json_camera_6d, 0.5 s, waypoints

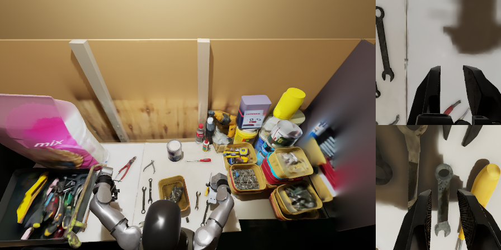R 156 434 1005, -3 67 74, -97 -19 13, 23. L -408 397 863, 1 78 62, -99 10 -11, 21. Camera 1051, 2 -66 -75
{"right": {"position": [0.156, 0.434, 1.005], "rotation": [-0.234, 0.715, -0.658, -0.972, -0.195, 0.133], "gripper": 0.023}, "left": {"position": [-0.408, 0.397, 0.863], "rotation": [0.148, 0.617, -0.773, -0.989, 0.102, -0.108], "gripper": 0.021}}

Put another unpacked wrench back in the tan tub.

{"right": {"position": [0.158, 0.433, 1.006], "rotation": [-0.236, 0.716, -0.657, -0.971, -0.194, 0.138], "gripper": 0.000}, "left": {"position": [-0.408, 0.397, 0.863], "rotation": [0.146, 0.615, -0.775, -0.989, 0.095, -0.111], "gripper": 0.021}}
